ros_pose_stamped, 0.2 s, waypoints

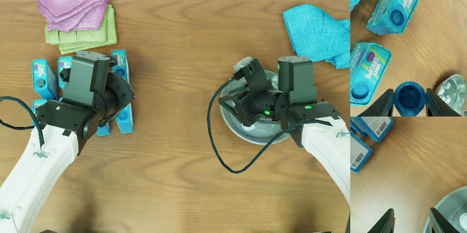R 346 -101 134, 40 64 -66, 64 -71 -29, 31. L 343 131 166, 53 -30 -79, 47 -67 57, 29. Camera 28 38 915, 33 -2 -94, 0 -100 2
right_pose: {position: {x: 0.3464, y: -0.1014, z: 0.1339}, orientation: {x: -0.868, y: -0.275, z: -0.316, w: 0.266}}
right_gripper: {position: 0.0313}
left_pose: {position: {x: 0.3430, y: 0.1312, z: 0.1660}, orientation: {x: 0.889, y: 0.323, z: 0.210, w: 0.247}}
left_gripper: {position: 0.0294}

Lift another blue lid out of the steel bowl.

right_pose: {position: {x: 0.4053, y: -0.1505, z: 0.0947}, orientation: {x: -0.940, y: -0.290, z: -0.165, w: 0.067}}
right_gripper: {position: 0.0312}
left_pose: {position: {x: 0.3891, y: 0.1782, z: 0.1643}, orientation: {x: 0.945, y: 0.232, z: 0.229, w: 0.004}}
left_gripper: {position: 0.0184}
